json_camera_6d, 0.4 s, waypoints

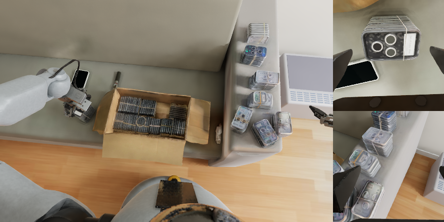R 505 -29 708, -24 -53 81, 95 -29 10, 98. L -405 -19 1035, -8 28 96, -43 86 -28, 98. Camera 1101, 0 -31 -95
{"right": {"position": [0.505, -0.029, 0.708], "rotation": [-0.187, -0.799, -0.571, 0.952, -0.291, 0.096], "gripper": 0.098}, "left": {"position": [-0.405, -0.019, 1.035], "rotation": [0.900, 0.432, -0.052, -0.428, 0.858, -0.283], "gripper": 0.098}}

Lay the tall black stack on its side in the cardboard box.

{"right": {"position": [0.505, -0.029, 0.708], "rotation": [-0.187, -0.799, -0.571, 0.952, -0.291, 0.096], "gripper": 0.098}, "left": {"position": [-0.412, -0.004, 1.086], "rotation": [0.902, 0.429, -0.049, -0.425, 0.859, -0.286], "gripper": 0.098}}
